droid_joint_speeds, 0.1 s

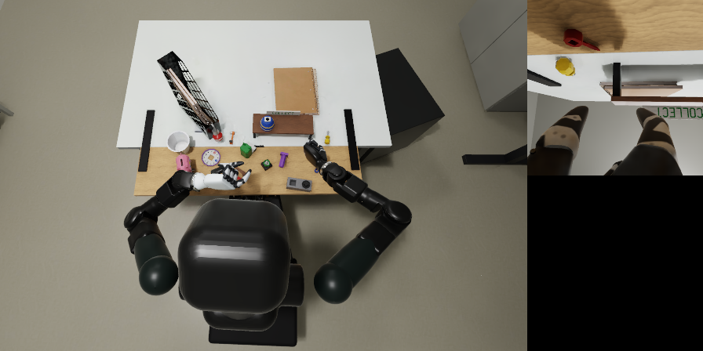R joints -51 -53 69 -4 -106 -6 12, 533 -235 82, 86 -5 -50, 4 100 -2, 47, tips 10 37 211, 15 97 203, -3 55 138, -25 64 135, -47 75 136. L joints -33 36 -31 -25 119 -2 43, 340 26 299, 54 -84 -9, -68 -50 54, 48, tips 6 41 186, 16 140 186, 25 88 133, 47 96 126, 69 107 120. Camera 31 -35 1120, 32 0 -95, 4 -100 1

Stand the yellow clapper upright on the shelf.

[0.16, -0.08, -0.01, 0.32, 0.01, 0.15, -0.15, 0.56, 0.000, 0.000, 0.000, 0.000, 0.000, 0.000, 0.000, 0.000, 0.000, 0.000, 0.000, 0.000, 0.000, 0.000, 0.000, 0.00, 0.00, 0.00, 0.00, 0.00, 0.00, 0.00, 0.43, 0.000, 0.000, 0.000, 0.000, 0.000, 0.000, 0.000, 0.000, 0.000, 0.000, 0.000, 0.000, 0.000, 0.000, 0.000]
